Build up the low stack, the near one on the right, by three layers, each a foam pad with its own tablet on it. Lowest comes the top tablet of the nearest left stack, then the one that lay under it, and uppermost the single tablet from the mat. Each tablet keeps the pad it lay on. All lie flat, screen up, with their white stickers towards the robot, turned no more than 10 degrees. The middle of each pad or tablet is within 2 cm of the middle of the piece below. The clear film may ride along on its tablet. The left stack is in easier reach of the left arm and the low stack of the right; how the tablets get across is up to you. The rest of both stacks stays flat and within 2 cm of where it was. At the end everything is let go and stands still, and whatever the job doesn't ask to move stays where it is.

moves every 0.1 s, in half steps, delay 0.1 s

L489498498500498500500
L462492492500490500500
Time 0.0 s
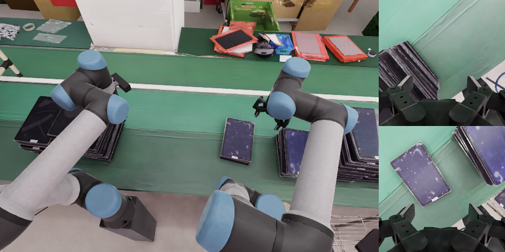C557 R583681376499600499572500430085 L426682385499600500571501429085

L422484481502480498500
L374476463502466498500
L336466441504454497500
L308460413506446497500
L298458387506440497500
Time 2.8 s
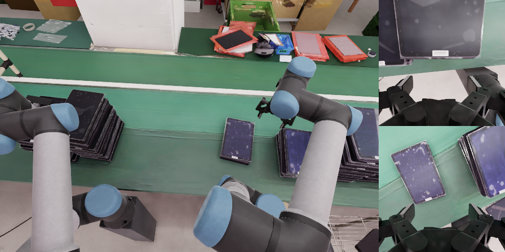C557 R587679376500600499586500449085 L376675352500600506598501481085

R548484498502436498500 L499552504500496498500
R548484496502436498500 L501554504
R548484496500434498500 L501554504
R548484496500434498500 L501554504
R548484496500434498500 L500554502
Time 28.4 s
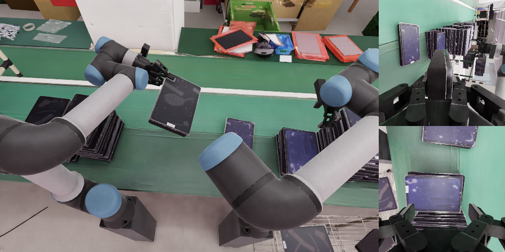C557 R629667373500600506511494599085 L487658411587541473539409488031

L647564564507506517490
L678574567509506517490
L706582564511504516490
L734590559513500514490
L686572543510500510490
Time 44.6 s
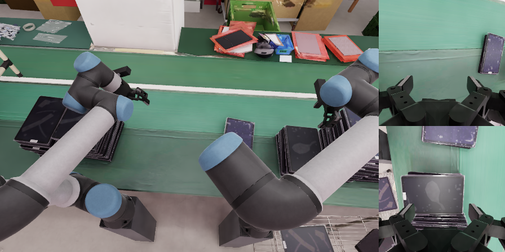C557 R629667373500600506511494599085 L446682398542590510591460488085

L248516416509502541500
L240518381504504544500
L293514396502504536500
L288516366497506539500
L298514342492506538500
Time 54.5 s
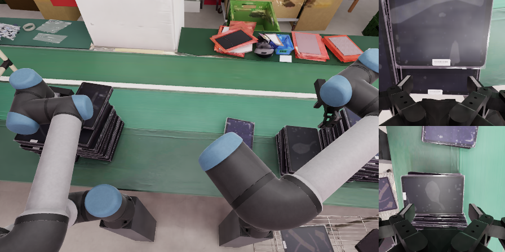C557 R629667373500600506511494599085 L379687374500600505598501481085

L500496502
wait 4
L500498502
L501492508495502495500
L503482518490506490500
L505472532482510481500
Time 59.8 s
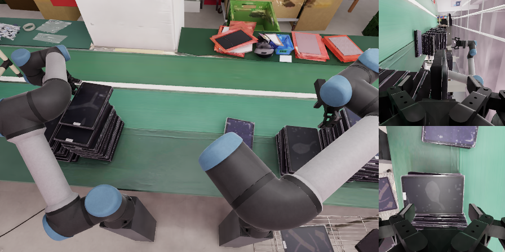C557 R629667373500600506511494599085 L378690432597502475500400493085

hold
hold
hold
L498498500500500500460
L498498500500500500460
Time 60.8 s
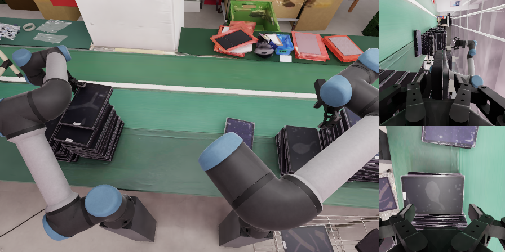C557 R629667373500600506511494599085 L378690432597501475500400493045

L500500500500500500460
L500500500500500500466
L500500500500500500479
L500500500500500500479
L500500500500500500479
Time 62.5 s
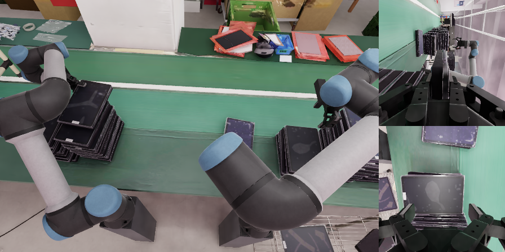C557 R629667373500600506511494599085 L378685431597507475506400493021

L513448494505498530490
L515448493505498530490
L511460494504498524490
L509470494503500516490
L508482497504500510490
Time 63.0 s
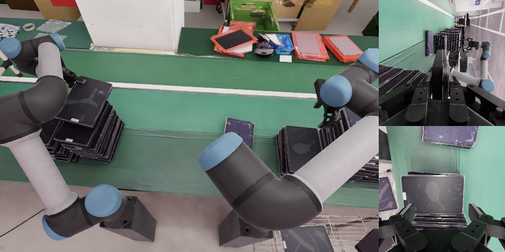C557 R629667373500600506511494599085 L380679431595522477520402491021

L506488497
L504492497
L504492497
L504494497
L502496498
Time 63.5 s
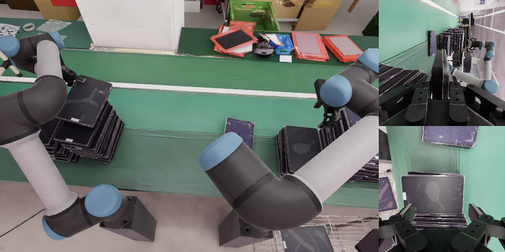C557 R629667373500600506511494599085 L380677430594524477522403490021

hold
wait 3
L505502503
L520502509498500502490
L542502517497500509490
L572502526496502515490
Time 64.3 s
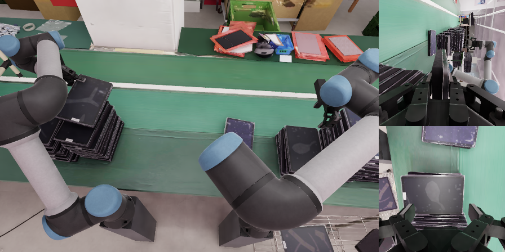C557 R629667373500600506511494599085 L381677431594524477523403490021

L601502533497502519490
L631500540498500523490
L659496541498500525490
L683490539501498526490
L706482531501498526490
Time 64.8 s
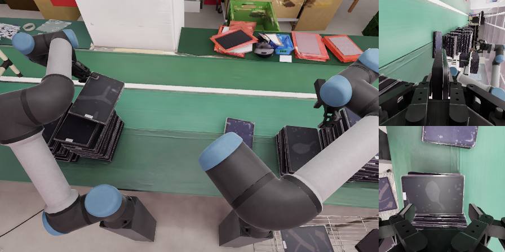C557 R629667373500600506511494599085 L397677435591533476532406491021

L723472520502496524490
L736462504503496520490
L743454484504494513490
L743446464504494510490
L739440440505496503490
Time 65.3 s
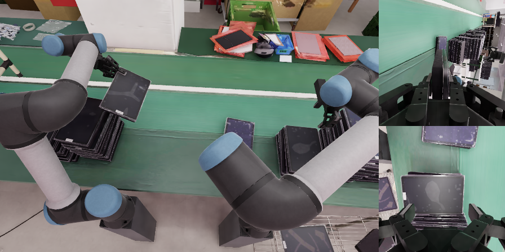C557 R629667373500600506511494599085 L434673438586545478544411491021

L730436420
L715434404503500493490
L694434391501500492490
L671436385500502488490
L644442384498504488490
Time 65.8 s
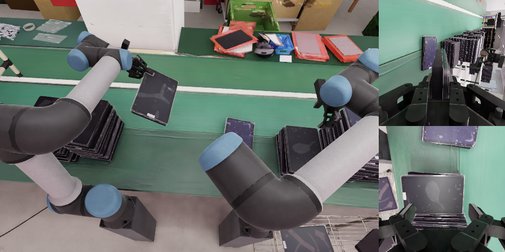C557 R629667373500600506511494599085 L466664425587545479543411490021

L617448392498504488490
L591458407498504490490
L563470430499504492490
L541480454499502494490
L524488474
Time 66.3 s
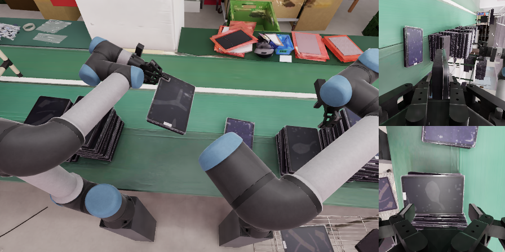C557 R629667373500600506511494599085 L481657411589540477539408490021

L512492488
L507494495
L504496497
hold
hold
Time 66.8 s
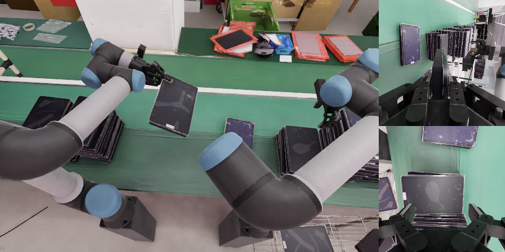C557 R629667373500600506511494599085 L482657409589539477538408490021

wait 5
L503502504
L516506509500502502490
L534514520501502504490
L561524534503504508490
L589534545504506511490
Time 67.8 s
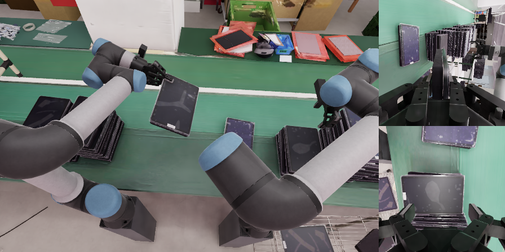C557 R629667373500600506511494599085 L484657410589540476538408490021

L619544556506506513490
L649554563509506515490
L680564566509504515490
L708572565510502512490
L734580559512500510490
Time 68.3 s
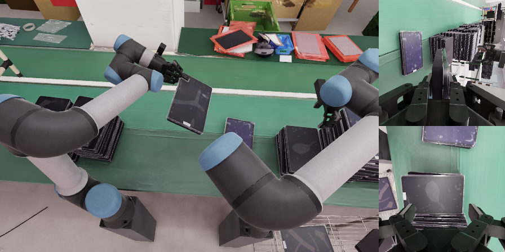C557 R629667373500600506511494599085 L505665419585547475544412485021

L688562542509500507490
L704566532509498505490
L722570518508496501490
L753580505508494497490
L707564499508496497490
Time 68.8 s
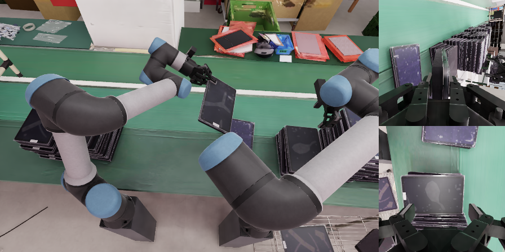C557 R629667373500600506511494599085 L537675424584550478547414481021

L722568482505494493490
L731570462504494489490
L752576442502492486490
L700560449502492487490
L703562430499492484490
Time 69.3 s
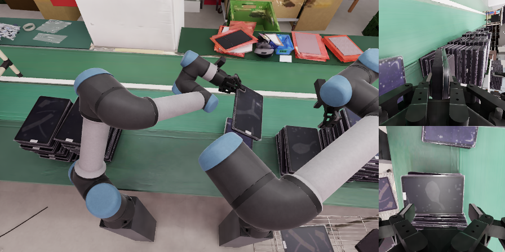C557 R629667373500600506511494599085 L572686419586547482544412480021

L700562414497492480490
L703564396492492477490
L701566382489494473490
L683562375487494474490
L659556377487496474490
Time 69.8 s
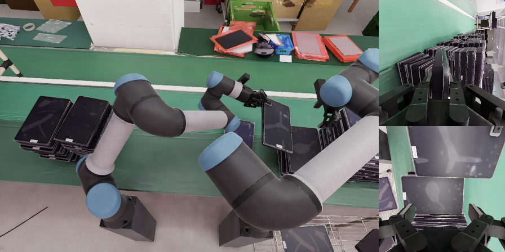C557 R629667373500600506511494599085 L602695405592537483534407485021

L633548388488496478490
L604538407489498482490
L573528430491498485490
L545518456494498491490
L526512475497498494490
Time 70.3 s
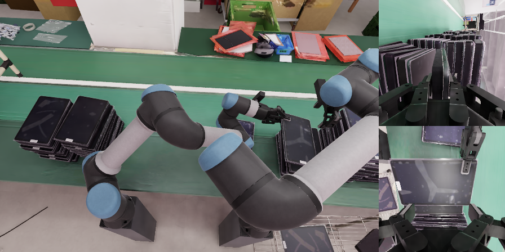C557 R629667373500600506511494599085 L618701390595526483525404491021

L514506489
L508504497
L504502501
L502502502
hold
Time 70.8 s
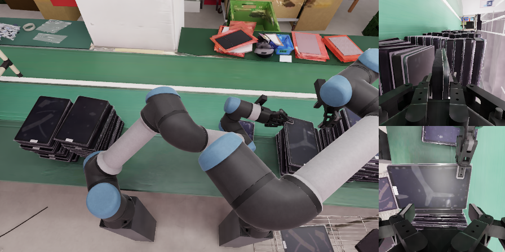C557 R629667373500600506511494599085 L620701389595525483524403491021

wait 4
L504512501
L511532506
L516544507
L513538506
L511528504
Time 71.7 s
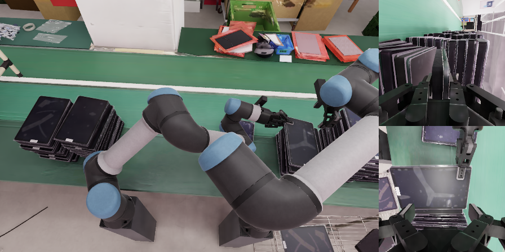C557 R629667373500600506511494599085 L621705390595525483524403491021

L506516501
L502508502
hold
hold
hold
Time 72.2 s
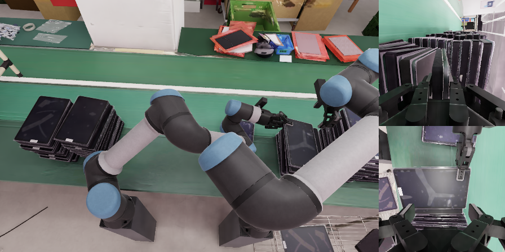C557 R629667373500600506511494599085 L622707390595525483524403491021

L500504500500500500540
L498510500500500500540
L498514500500500500540
L498518500500500500540
L498522500500500500540
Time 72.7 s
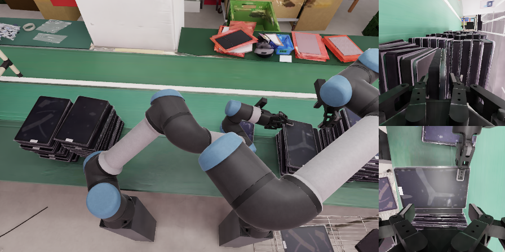C557 R629667373500600506511494599085 L622708390595525483524403491045

L496524503500500500540
L492522499500500500525
L487518498500500500524
L476512492500500502517
L469510487
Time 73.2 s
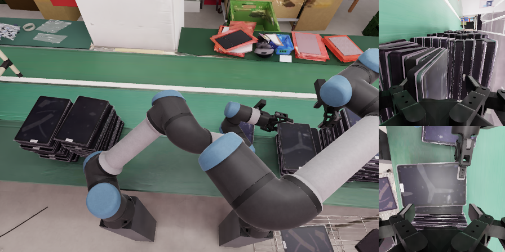C557 R629667373500600506511494599085 L621710389596524483523403491085

L460506483
L458500479
L455498477
L457496475498502502500
L466496467492512514500
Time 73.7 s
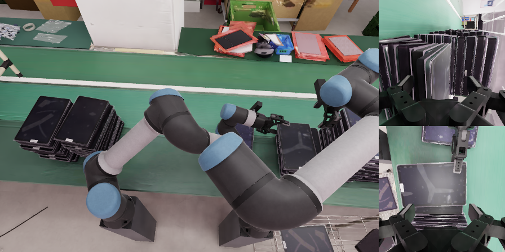C557 R629667373500600506511494599085 L616711387595525483524403491085

L475494462488524524500
L482494456484532535500
L486494454481538542500
L488492453480542546500
L488490451478544547500
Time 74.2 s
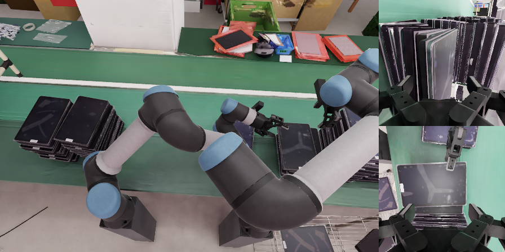C557 R629667373500600506511494599085 L613711381587537468537407493085

L488490451478544548500
L488488451478544548500
L490488453481538542500
L490488453482532536500
L492488453488522524500
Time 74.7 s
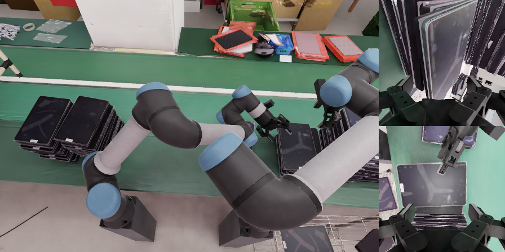C557 R629667373500600506511494599085 L612711373567551446557418492085

L493490450493514516500
L503490457495508509500
L508492464499504504500
L516494475
L522494484
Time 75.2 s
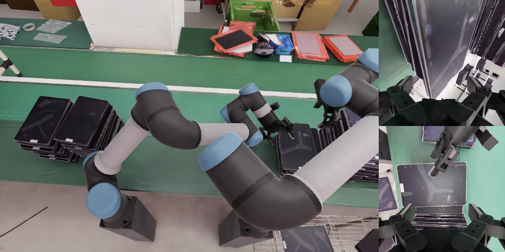C557 R629667373500600506511494599085 L612710367560554440561422491085

L527494489
L531498493
L525502494
L524504496
L524504496
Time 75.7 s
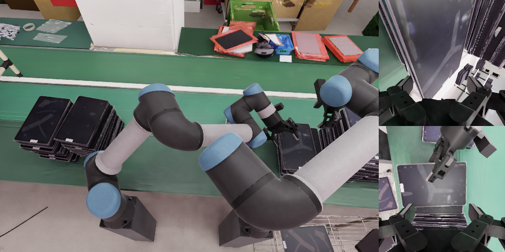C557 R629667373500600506511494599085 L616708366560553440561421491085

L522506496
L522506496
L521506494
L521506494
L517506495
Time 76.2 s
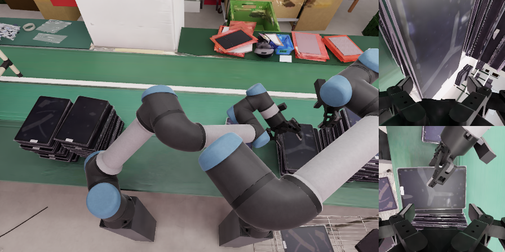C557 R629667373500600506511494599085 L619708366560553440561421491085

L517504495
L515504495
L513504496
L513506496
L511506496
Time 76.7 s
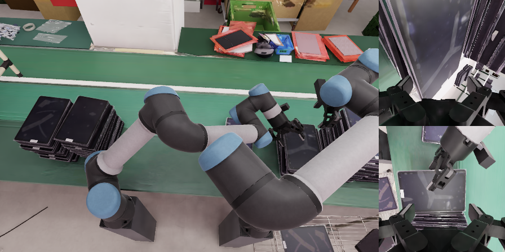C557 R629667373500600506511494599085 L622708366560553440561421491085

L511506496
L510506496
L510504496
L510504496
L508504497
